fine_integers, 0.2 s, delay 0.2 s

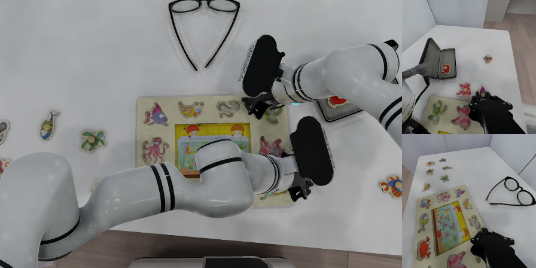R 416 -56 18, 15 40 -90, 94 -34 1, 0. L 264 -159 23, 10 -48 -87, -98 -20 0, 26. Camera 151 2 852, 23 4 -97, 1 -100 -4
41586,-5559,1821,-23304,-16290,-5338,0,26361,-15935,2278,21379,-17468,5718,2632

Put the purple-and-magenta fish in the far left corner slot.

41586,-5559,1821,-23304,-16291,-5338,0,26338,-16426,1919,21264,-17497,5714,0
